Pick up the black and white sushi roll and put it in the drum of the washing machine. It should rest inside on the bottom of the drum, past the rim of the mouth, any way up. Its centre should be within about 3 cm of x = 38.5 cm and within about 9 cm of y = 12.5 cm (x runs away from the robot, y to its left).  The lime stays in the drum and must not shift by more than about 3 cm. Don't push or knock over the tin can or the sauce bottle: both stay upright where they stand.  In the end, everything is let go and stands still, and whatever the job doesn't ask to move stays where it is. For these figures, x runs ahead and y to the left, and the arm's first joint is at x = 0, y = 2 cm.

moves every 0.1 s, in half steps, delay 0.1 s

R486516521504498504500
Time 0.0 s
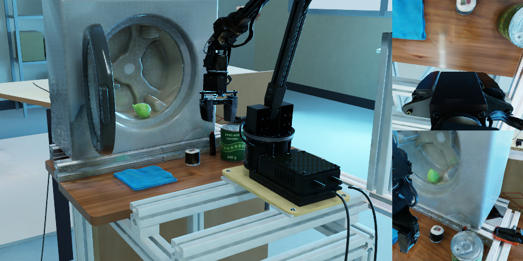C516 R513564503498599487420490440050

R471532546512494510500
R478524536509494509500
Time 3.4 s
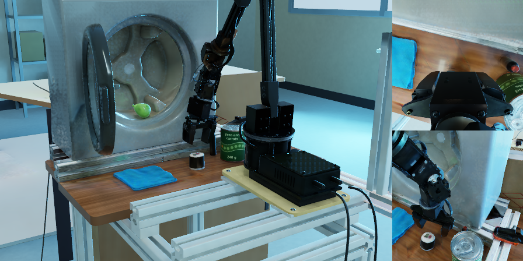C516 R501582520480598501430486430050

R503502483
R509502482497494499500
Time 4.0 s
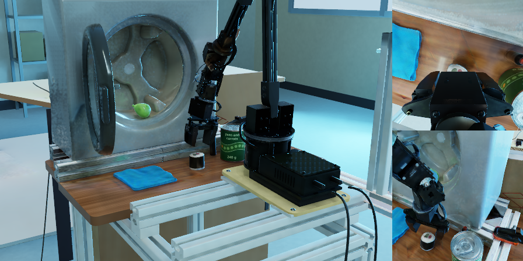C516 R502582517480598499434486426050

R506502490
R504500494
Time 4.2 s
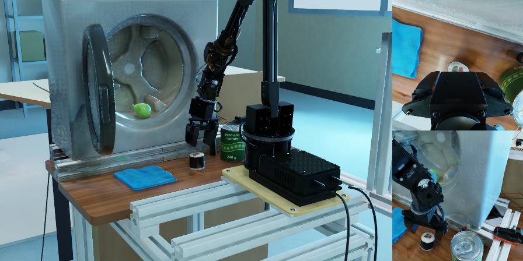C516 R503582517480598499434486426050

R503502492
R504502491
R503502492
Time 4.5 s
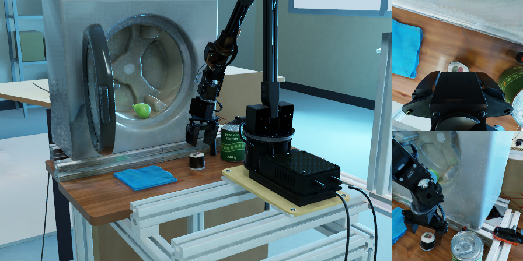C516 R503582516480598499434486426050

R502502495
R503502496
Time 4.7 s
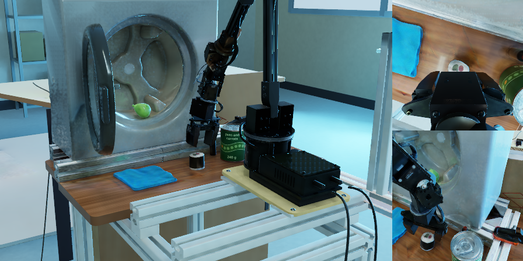C516 R503582516480598498434486426050

hold
hold
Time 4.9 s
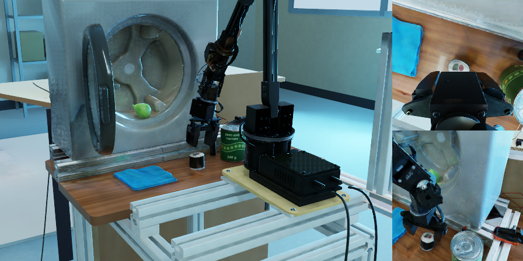C516 R503582516480598498434485426050

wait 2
R495520498
R490538498
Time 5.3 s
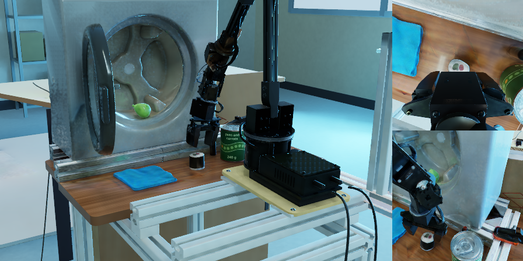C516 R503582517479598500434486427050

R492544497
R493542495496496497500
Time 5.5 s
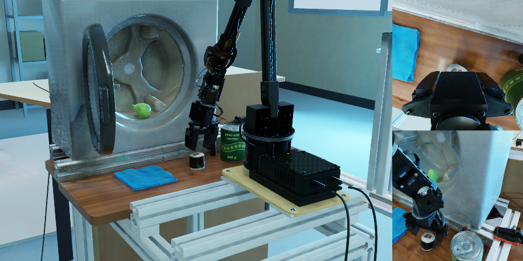C516 R502586517479598500433486427050

R492534497
R493528499
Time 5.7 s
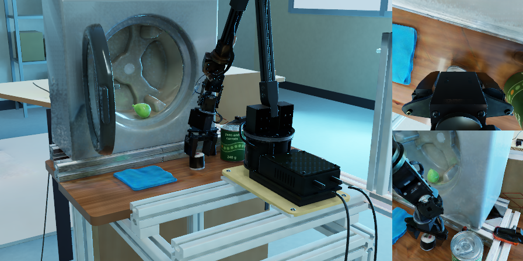C516 R502590516480598499434485427050

R492520502
R494514501
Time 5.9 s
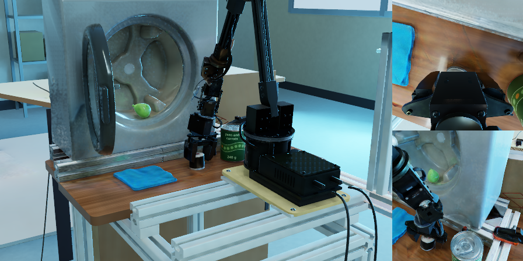C516 R502592516480598498433485427050

R494508501501498497460
R495504503502498499460
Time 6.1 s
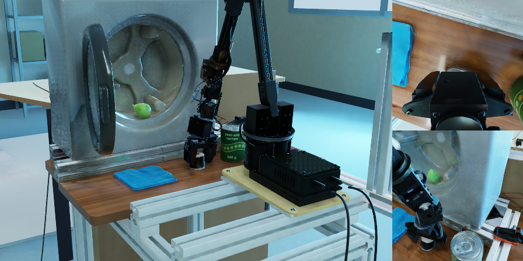C516 R502593515481598497434485427037

R495502503500498500463
R495502503500500500465
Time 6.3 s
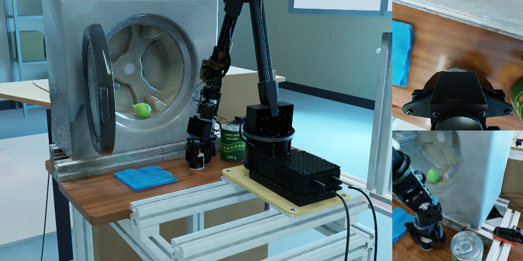C516 R502593515481598497434485426035

R496502504502500499465
R496502502502498499465
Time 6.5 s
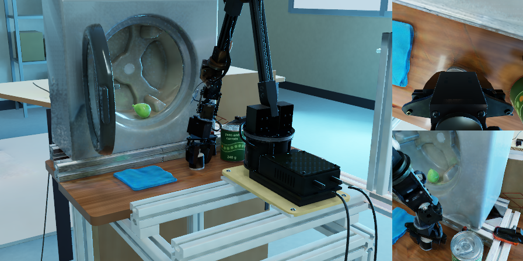C516 R501593515481598498434485426035

R496494502
R497484504
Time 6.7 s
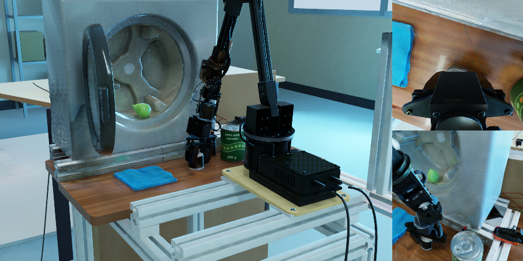C516 R501593516481598498434486426035

R498470501
R498458501
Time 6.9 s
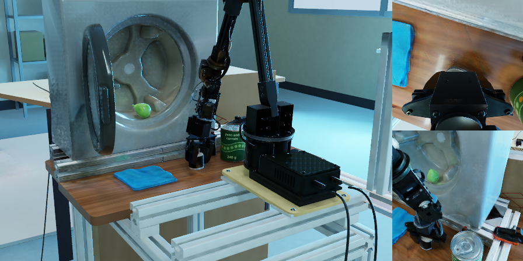C516 R501591515482598497434486426035

R497442504
R497432504
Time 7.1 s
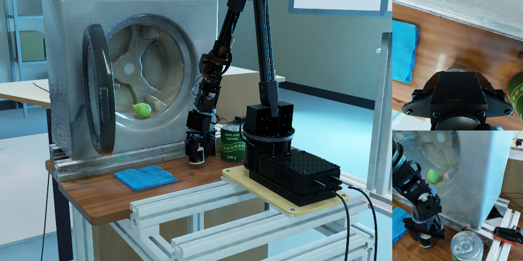C516 R501586515482598497434485426035

R497454504
R496480502
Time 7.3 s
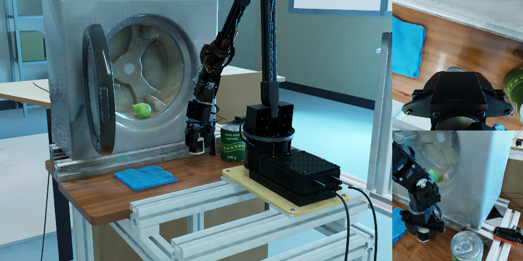C516 R501581516481598498434486426035

R500494500
hold
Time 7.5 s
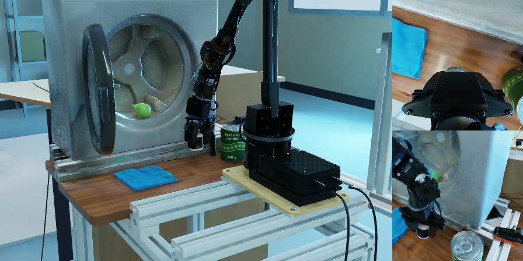C516 R501581516481598498434486426035

hold
hold
hold
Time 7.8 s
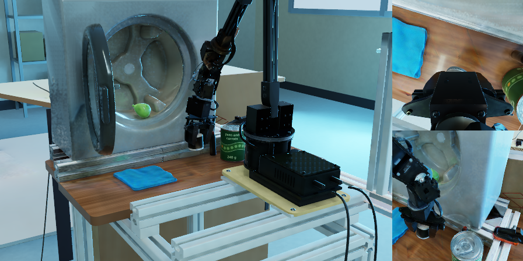C516 R501581516481598498434486426035

hold
hold
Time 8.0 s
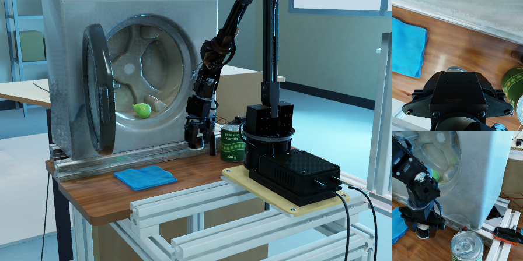C516 R501580516481598498434486426035

hold
R483474502504500504490
R465448502510498511490
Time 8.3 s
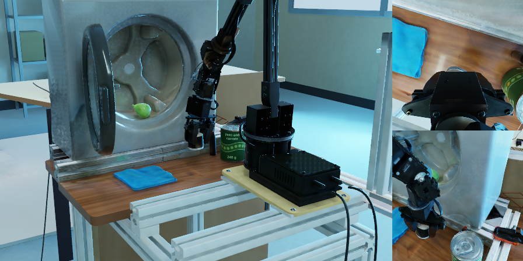C516 R501579515481598498434486427035

R445422505515494517490
R435412504518494518490
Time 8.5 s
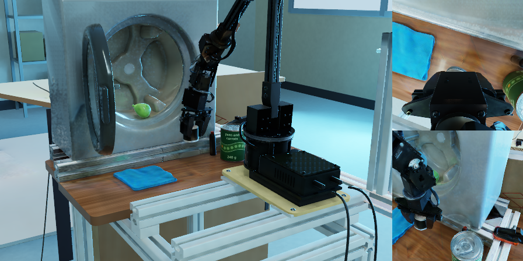C516 R496572516476597502435485425035

R427410505521494519490
R423412503519492520490
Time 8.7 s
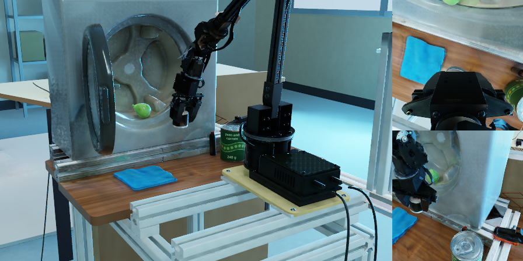C516 R489563517470595509437487424035

R414420507519492520490
R410428512521492519490
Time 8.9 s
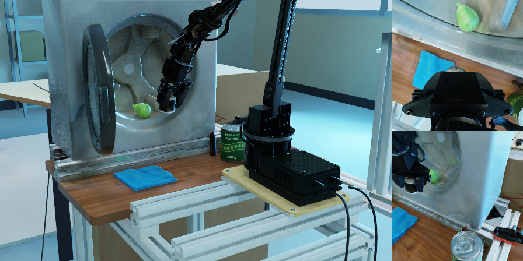C516 R480555518463592514439488422035

R415452518520492517490
R424474522516494514490
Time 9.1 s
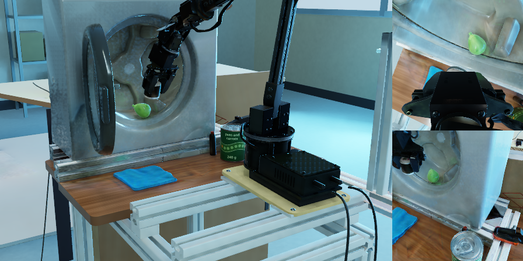C516 R472548520456588520442490419035

R429488524513496512490
R433506531513496512490
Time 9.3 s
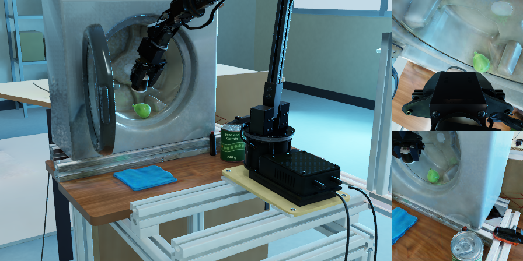C516 R465546522453585524443491418035

R437522536513496512490
R445534538509496509490
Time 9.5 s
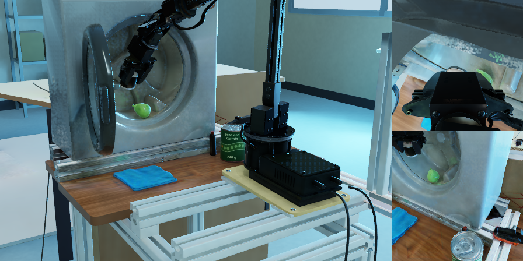C516 R459547526449581528443492418035

R463544543504496504490
R481552543
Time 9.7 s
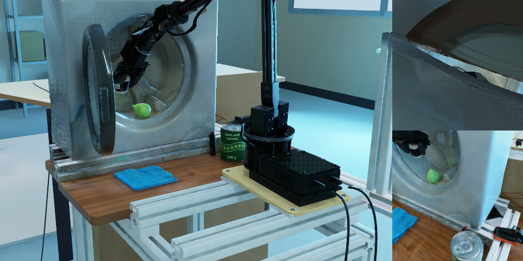C516 R454551529446579528446493416035

R491550540
R504542536496502500490
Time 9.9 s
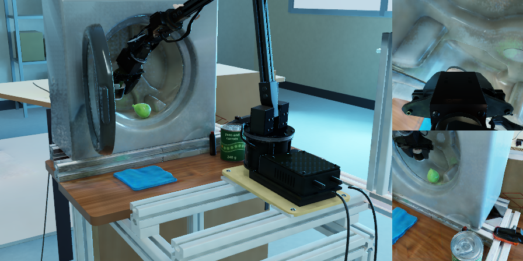C516 R453555533446580527446493416035

R510536529495500498490
R513532522494502496490
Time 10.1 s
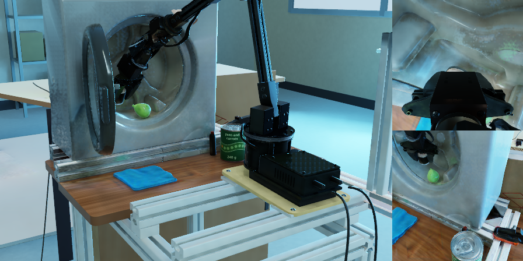C516 R454559535446580525447491416035

R510526520
R506520513
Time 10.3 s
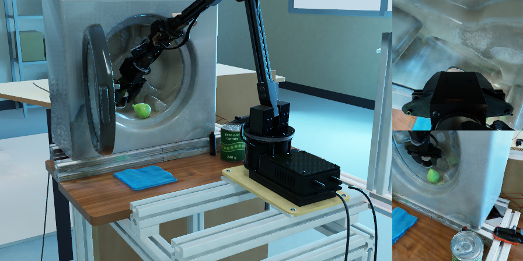C516 R454561536447581525447490416035

R507516510496502497490
R510514511
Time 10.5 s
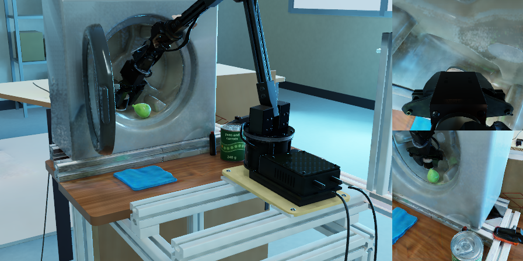C516 R455562536447582524446490416035

R511516513496502497490
R512516510
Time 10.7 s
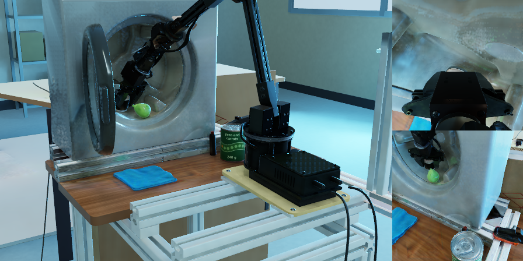C516 R455563537448582524446490417035

R512516510496500497490
R509512509
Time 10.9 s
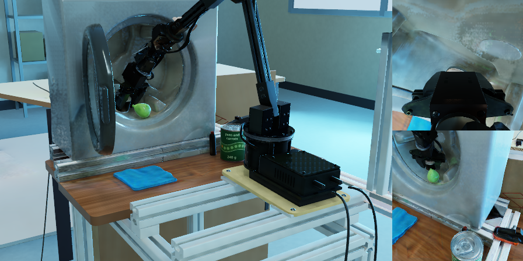C516 R456564538448582523446490416035

R506510508
R503504505
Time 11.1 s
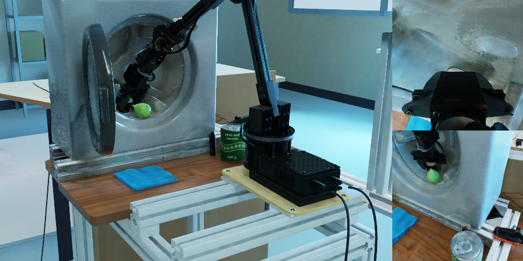C516 R456564538449583523446489417035

R502504504
R503504505
R502504504
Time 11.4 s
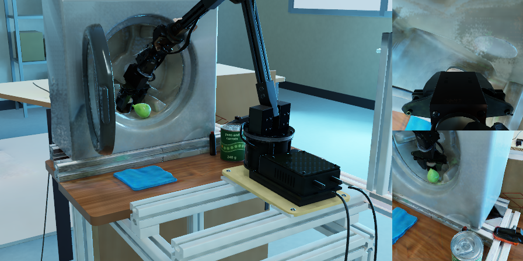C516 R456564538449583522446489417035

R502504504
hold
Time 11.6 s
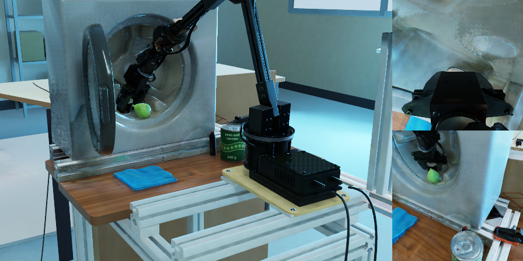C516 R457565538449583522446489417035

hold
hold
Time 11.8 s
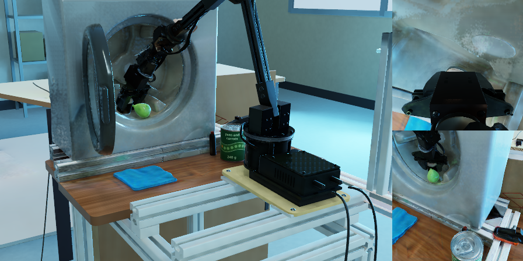C516 R457565538449583522446489417035

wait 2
R500500500497500499514
R500500500500500500513
